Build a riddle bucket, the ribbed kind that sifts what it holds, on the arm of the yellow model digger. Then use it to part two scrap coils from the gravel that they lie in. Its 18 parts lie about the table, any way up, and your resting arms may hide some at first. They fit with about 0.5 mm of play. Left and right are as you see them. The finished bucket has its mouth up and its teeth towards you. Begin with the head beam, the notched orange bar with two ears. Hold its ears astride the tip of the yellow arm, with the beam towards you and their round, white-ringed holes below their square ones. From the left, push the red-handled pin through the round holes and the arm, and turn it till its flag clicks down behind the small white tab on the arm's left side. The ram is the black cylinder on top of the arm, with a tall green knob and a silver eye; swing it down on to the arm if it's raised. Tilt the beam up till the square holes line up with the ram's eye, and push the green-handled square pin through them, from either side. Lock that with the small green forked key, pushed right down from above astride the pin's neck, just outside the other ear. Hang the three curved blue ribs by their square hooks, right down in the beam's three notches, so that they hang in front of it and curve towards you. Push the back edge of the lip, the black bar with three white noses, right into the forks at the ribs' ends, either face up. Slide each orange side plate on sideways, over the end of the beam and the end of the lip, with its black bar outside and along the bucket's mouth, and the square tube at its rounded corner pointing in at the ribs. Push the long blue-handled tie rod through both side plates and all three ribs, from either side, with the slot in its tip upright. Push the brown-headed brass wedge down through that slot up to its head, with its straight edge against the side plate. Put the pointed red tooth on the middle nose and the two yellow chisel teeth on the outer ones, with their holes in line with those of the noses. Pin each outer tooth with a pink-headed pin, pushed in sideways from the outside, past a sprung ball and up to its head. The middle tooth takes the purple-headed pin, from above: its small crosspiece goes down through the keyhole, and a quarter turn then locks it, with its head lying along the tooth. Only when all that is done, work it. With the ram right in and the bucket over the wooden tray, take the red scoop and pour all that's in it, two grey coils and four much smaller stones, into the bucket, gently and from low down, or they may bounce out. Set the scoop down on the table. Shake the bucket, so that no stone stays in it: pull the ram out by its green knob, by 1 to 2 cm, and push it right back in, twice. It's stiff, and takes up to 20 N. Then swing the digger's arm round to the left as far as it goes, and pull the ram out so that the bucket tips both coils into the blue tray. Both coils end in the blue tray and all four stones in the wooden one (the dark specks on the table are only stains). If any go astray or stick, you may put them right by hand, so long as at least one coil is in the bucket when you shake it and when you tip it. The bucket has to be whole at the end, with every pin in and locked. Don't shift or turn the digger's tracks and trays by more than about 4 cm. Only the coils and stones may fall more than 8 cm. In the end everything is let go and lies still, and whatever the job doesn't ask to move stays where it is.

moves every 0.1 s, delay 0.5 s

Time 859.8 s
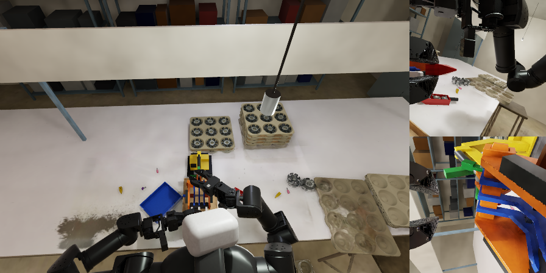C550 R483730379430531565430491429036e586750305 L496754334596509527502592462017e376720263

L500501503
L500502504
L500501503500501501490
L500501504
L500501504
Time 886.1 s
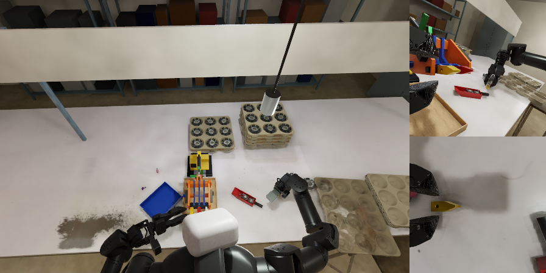C550 R624812386520597516438500578032e617730296 L477757338585520548501592460037e399742229

R499500500500500500484
R500500500500500500484
R500494500
R500488500
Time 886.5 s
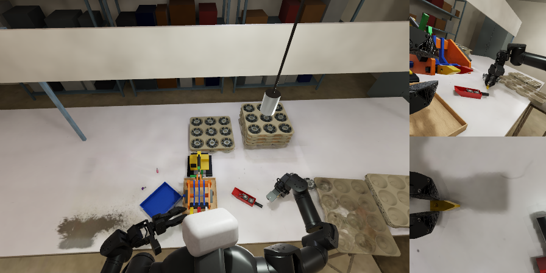C550 R624812387520597516437500578017e617730296 L477757338585520548501592460037e399742229

R500485500
R500485500
R500485500
R501484501
R501490501
R501495501
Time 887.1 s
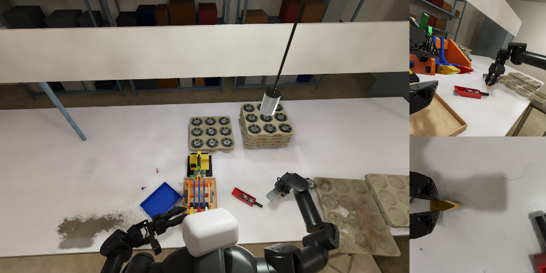C550 R624809387520597516438500578017e617729296 L477757338585520548501592460037e399742229

R500499501
hold
hold
hold
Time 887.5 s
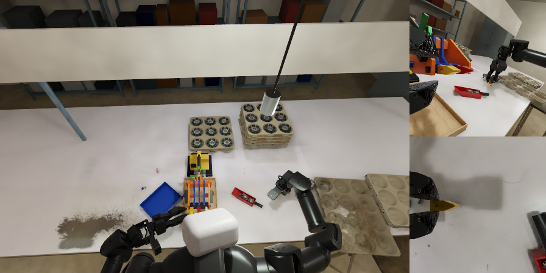C550 R624804386520597515438500578017e619728295 L477757338585520548501592460037e399742229

hold
R494494500503497504490e506497493
R478478500510490511490e516488478
R465460499514485516490e524479467
R467462496511487512490e519480474
R484482497505494505490e509490487
R496498497
hold
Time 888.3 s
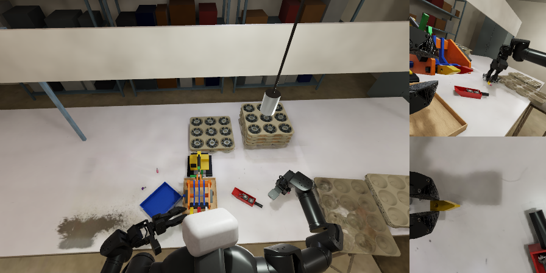C550 R621801387514597520435494575017e620727294 L477757338585520548501592460037e399742229

hold
hold
R492499500501498502490e500500499
R469500499503493506490e500501496
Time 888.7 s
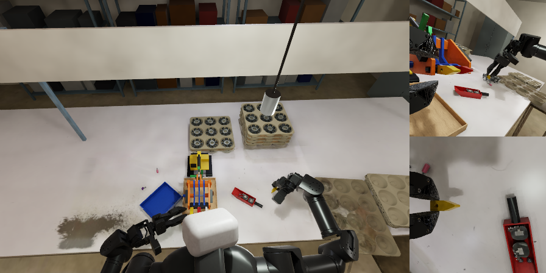C550 R611790386497595532427476564017e627721286 L477757338585520548501592460037e399742229

R439499496506487511490e500503493
R410497487507482516490e500505489
R389492473507479522490e500505487
R375483457507476527490e501506484
R372472440506475530490e501505483
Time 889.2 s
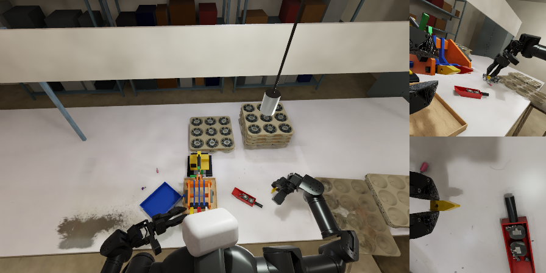C550 R608790386494594533426473562017e627721285 L477757338585520548501592460037e399742229

R376459427504477531490e501504483
R389449418501479531490e501503483
R408443418500481530490e500503484
R431445426499484527490e500502487
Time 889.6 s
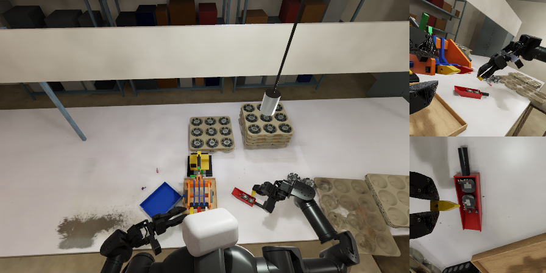C550 R570787379460584537424447538017e627723281 L477757338585520548501592460037e399742229

R453454442498488521490e500501490
R474471464498493512490e500500494
R490489485499498505490e500500497
R497498496
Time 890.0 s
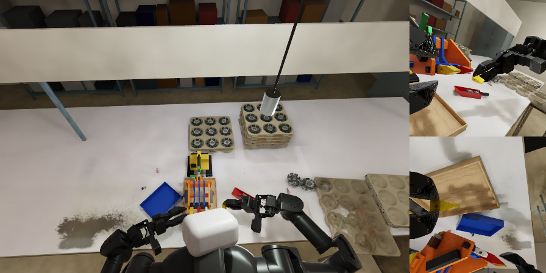C550 R523768349418554521448416514017e627724274 L477757338585520548501592460037e399742229

hold
hold
hold
R494500504493505508490e495509494
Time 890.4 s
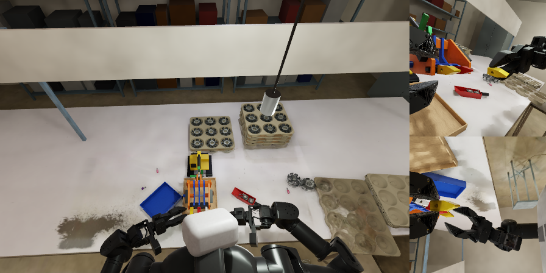C550 R507753329406532507469406510017e628725271 L477757338585520548501592460037e399742229

R486503513479517523490e485526478
R486511514475520526490e482530472
R493513504485510514490e489516483
R498505500496502503490
hold
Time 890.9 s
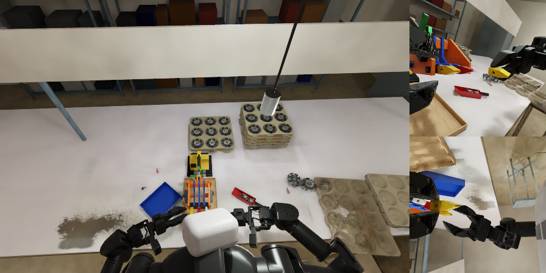C550 R506752329405530508471405512017e627726269 L477757338585520548501592460037e399742229

hold
hold
hold
R500501502
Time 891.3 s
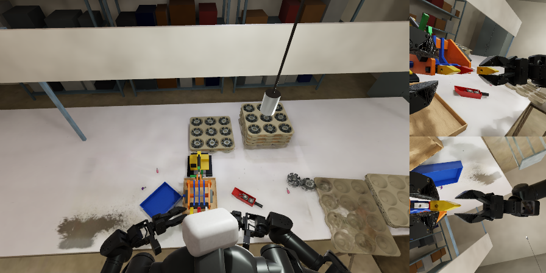C550 R502754333403510522499407537017e623733263 L477757338585520548501592460037e399742229

R500502504499500500490
R500502504
R500502503
R500502503
R500502503
R499501503
R499502503
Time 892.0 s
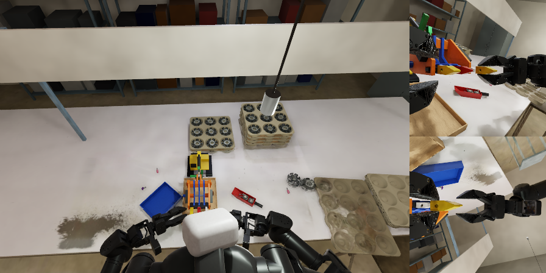C550 R502755334403510522499407537017e622733263 L477757338585520548501592460037e399742229

R500501502499500500490
R500502502
R500502503
R499502504
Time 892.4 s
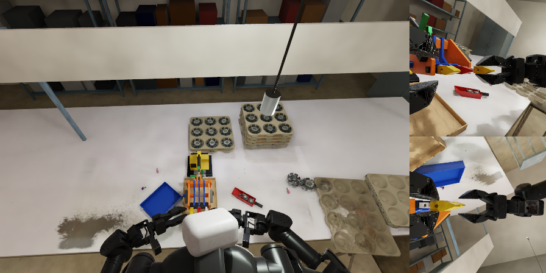C550 R502755336403510522499407538017e622734264 L477757338585520548501592460037e399742229

R499502503
R500501502
hold
hold
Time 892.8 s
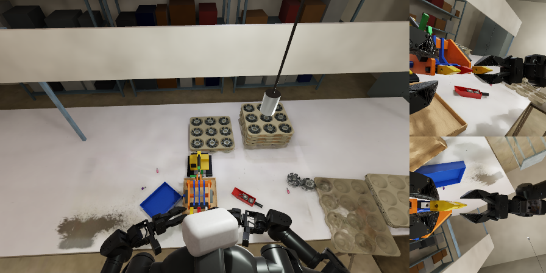C550 R502756337403510522499408538017e621735265 L477757338585520548501592460037e399742229

hold
hold
R500501502
R500502503
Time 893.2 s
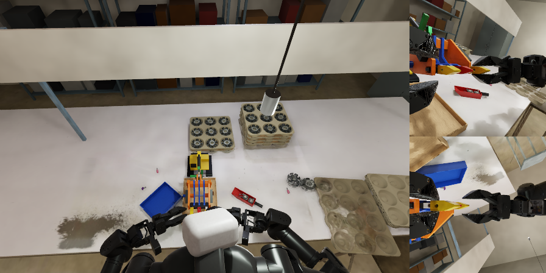C550 R502756338403511522498408538017e621736266 L477757338585520548501592460037e399742229

R500502504
R500502504
R501502504
R501502503
R500502503
R500502504
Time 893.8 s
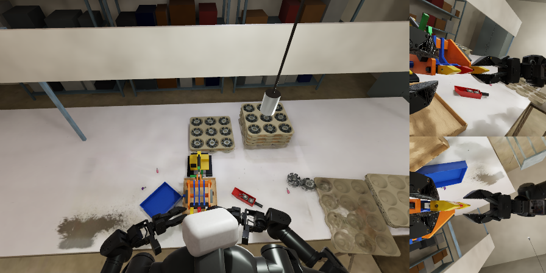C550 R502757339403510522499408538017e621736267 L477757338585520548501592460037e399742229

R500502504
R500502504
R500502504
R500502504
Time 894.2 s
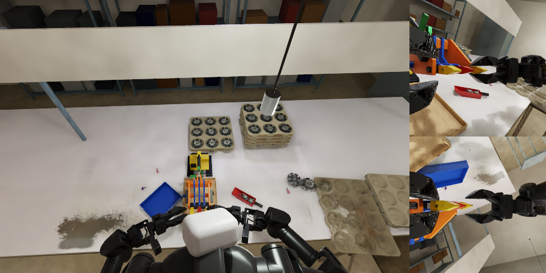C550 R503757340403510522499408538017e620737268 L477757338585520548501592460037e399742229

R500501502
hold
hold
hold
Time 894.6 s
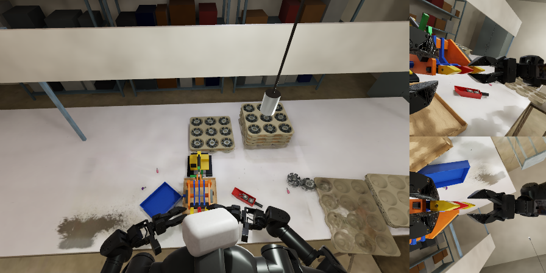C550 R503758342403510522499408538017e619738268 L477757338585520548501592460037e399742229

R500500501500501499514
R500500501500501499510
R501500500500500500509
hold
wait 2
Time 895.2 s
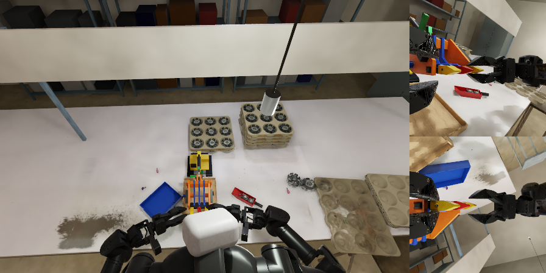C550 R502758342403510522499408538017e619738269 L477757338585520548501592460037e399742229

hold
hold
hold
hold
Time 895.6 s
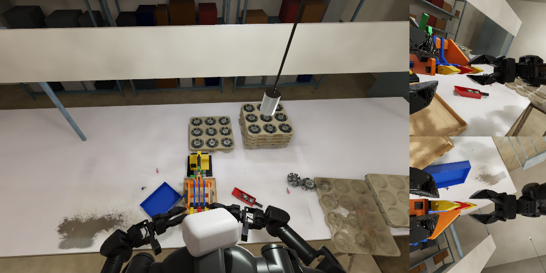C550 R503758342403511522498408539026e619738269 L477757338585520548501592460037e399742229

hold
R508500498e504495497
R523498494e511485493
R527498494e513482492
R516500498e507490496
R505501500
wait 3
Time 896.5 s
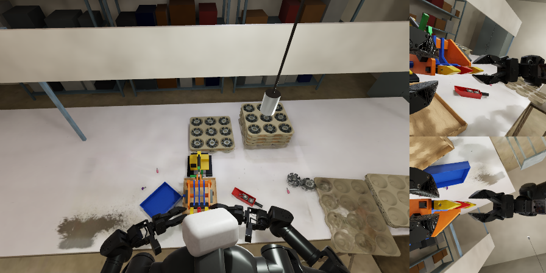C550 R508757341403510521499408538026e621735268 L477757338585520548501592460037e399742229

hold
L488496518499493495500e500501502
L458488557494478484500e500503505
L427491583489466477500e500505508
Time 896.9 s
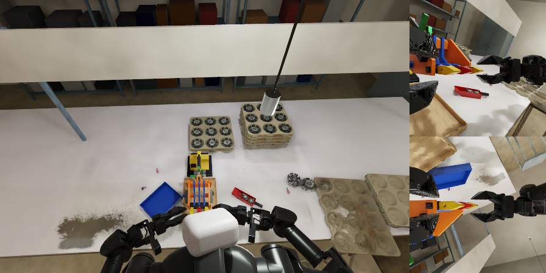C550 R510757341403511522498408538026e623733266 L477757338585520548501592460037e399742230

L431500567490471482500e500504507
L466504529495487493500e500502504
L493501506
hold
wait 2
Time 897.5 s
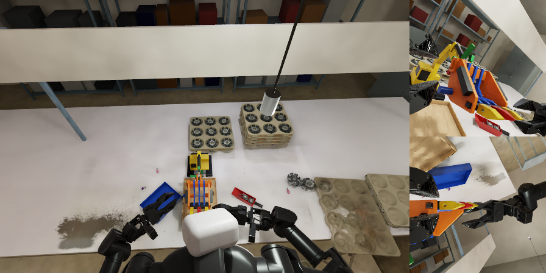C550 R510757341403511522498408538026e623733266 L457753360569508572535584458037e399742231

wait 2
L496498505500498499500e501502502
L486496516500494495500e502505506
L473493532500488490500e504509511
L459496545498483485500e507513517
L447499554497478481500e509516523
L436506560495474479500e511518528
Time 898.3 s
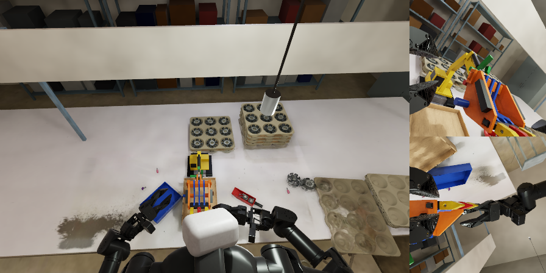C550 R510757341403511522498408538026e623733266 L451754365564508577541581458037e399743232

L431515561493473476500e512519534
L430526560491472475500e513518540
L436539556488472475500e515516544
L448550550486474475500e516513548
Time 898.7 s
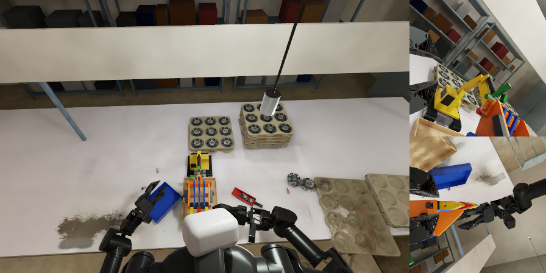C550 R510757341403511522498408538026e623733266 L438752379548499588561572468037e401747237

L464557544484477476500e516510551
L482562538481480478500e516505552
L501560531479484480500e517501553
L517554525479488483500e516497551
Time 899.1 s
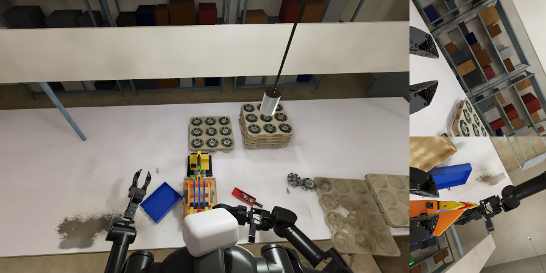C550 R510757341403511522498408538026e623733266 L408760402508500600590544493037e405754251

L528546519479491486500e515493549
L535537513480495489500e514490545
L538526509482498492500e513488540
L536517505484500495500e511487534
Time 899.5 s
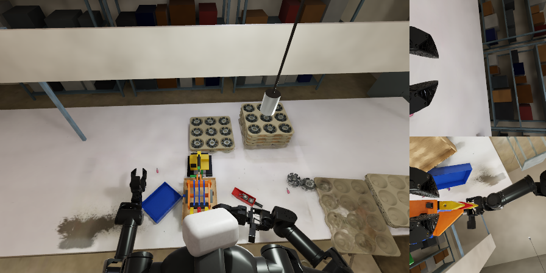C550 R510757341403511522498408538026e623733266 L393785417479527594597513518037e411757270

L531510503487502496500e509488528
L523505502491502498500e507491520
L513503501495501499500e504495511
L507502500e502498504
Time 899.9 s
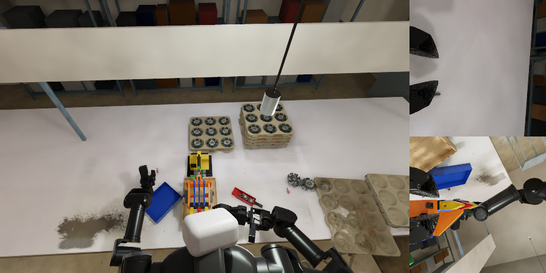C550 R510757341403511522498408538026e623733266 L403804423476557578596501528037e416754289

L502502499
hold
hold
hold
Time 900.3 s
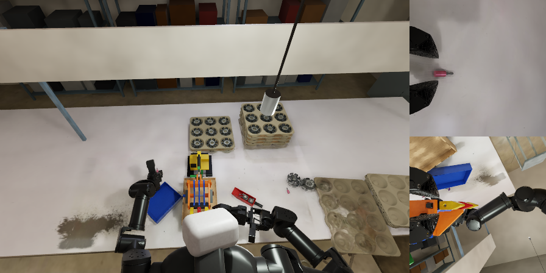C550 R510757341403511522498408538026e623733266 L414807424481570568596500527037e419750299

hold
L500505503500500500492
L500509508500500500492
L499508508500499500494
L499507508
L498507508
L499506507
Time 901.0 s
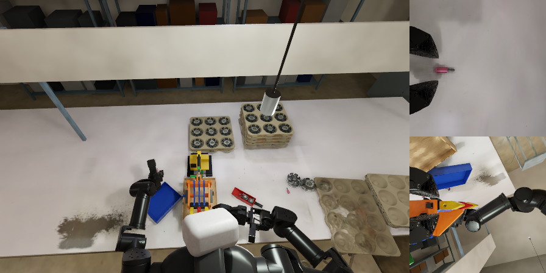C550 R510757341403511522498408538026e623733266 L415808424481571568596500526036e420750300

L499504505
L499503504
L499501503
hold
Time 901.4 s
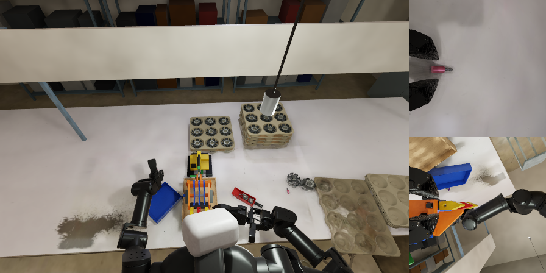C550 R510757341403511522498408538026e623733266 L415812427481571567596500527030e421748303

L500499501500501500471
L499499501500501501471
L498499500500500501479
L498499500500499500490
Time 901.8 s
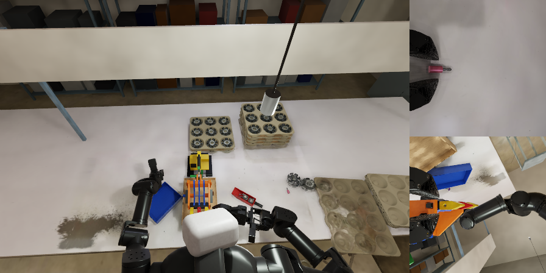C550 R510757341403511522498408538026e623733266 L414814429481572567596500527030e422747305

L498499500500500500490
L499500501500500500490
L499493501
L499487501
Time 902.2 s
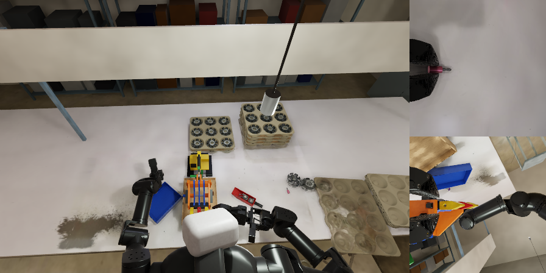C550 R510757341403511522498408538026e623733266 L415814429481572567596500527011e422747305

L499484502
L496484501
L497483501
L497482501
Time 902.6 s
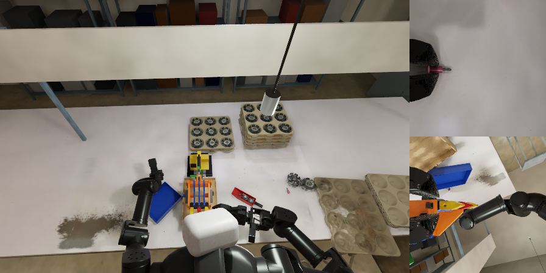C550 R510757341403511522498408538026e623733266 L414813429481572567596501527011e422747305

L498488501
L497493502
L497498501e494498500
L497498501
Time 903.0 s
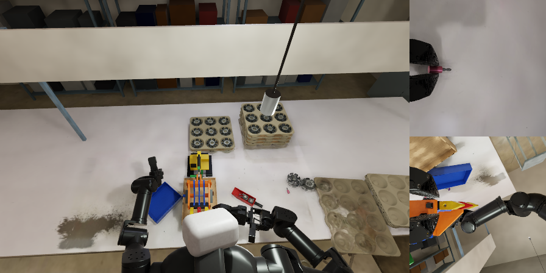C550 R510757341403511522498408538026e623733266 L415808429481572567596501527011e421747305

L496499501
hold
hold
hold
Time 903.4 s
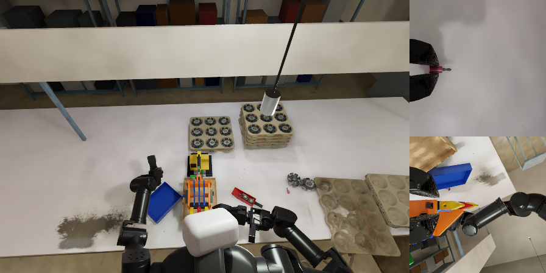C550 R510757341403511522498408538026e623733266 L415805429481572567596500527011e421746305

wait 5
L501499500501500500490e500502497
L503497502504501499490e499505493
L505493504508503498490e499510487
L505489504511504497490e498513481
L507483503514506496490e498516476
L508475500516508497490e498518470
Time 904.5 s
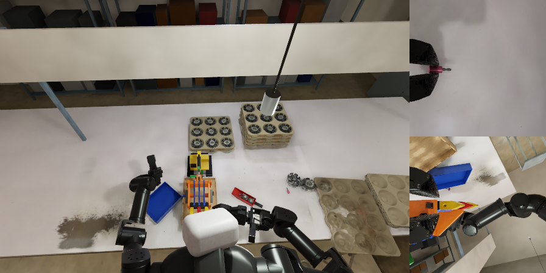C550 R510757341403511522498408538026e623733266 L414805429481571567596501527011e420746305

L507467496519509498490e498519465
L509457490521510499490e497519460
L510451481522512502490e497517455
L512443471523515505490e496515451
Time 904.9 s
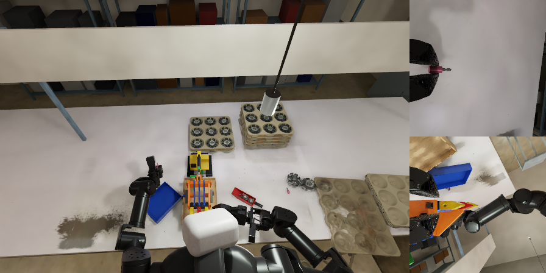C550 R510757341403511522498408538026e623733266 L417800432487562577598494521012e419750300

L515439460523517508490e496512447
L519438449523518512490e496508445
L526441439521520516490e496504444
L532448430518521519490e496500444
